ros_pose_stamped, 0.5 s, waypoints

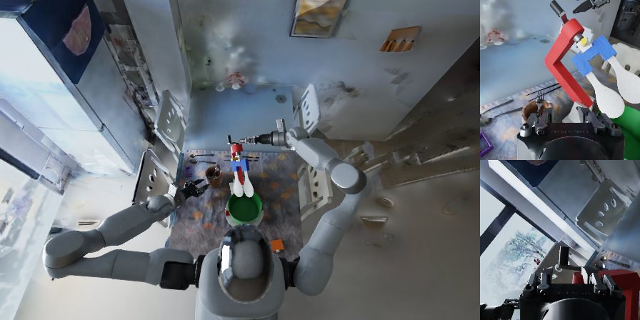R 621 27 393, 18 89 -41, 59 -43 -68, 49. L 440 190 271, 66 -54 -53, -59 -81 9, 41. Camera -87 26 1425, 50 -1 -87, 3 -100 2
right_pose: {position: {x: 0.6211, y: 0.0272, z: 0.3927}, orientation: {x: -0.811, y: -0.219, z: -0.239, w: 0.486}}
right_gripper: {position: 0.0490}
left_pose: {position: {x: 0.4398, y: 0.1897, z: 0.2706}, orientation: {x: 0.837, y: -0.250, z: 0.449, w: 0.187}}
left_gripper: {position: 0.0411}

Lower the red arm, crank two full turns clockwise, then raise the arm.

right_pose: {position: {x: 0.6365, y: 0.0422, z: 0.3984}, orientation: {x: -0.818, y: -0.194, z: -0.217, w: 0.497}}
right_gripper: {position: 0.0499}
left_pose: {position: {x: 0.4344, y: 0.2116, z: 0.2717}, orientation: {x: 0.836, y: -0.299, z: 0.432, w: 0.159}}
left_gripper: {position: 0.0422}
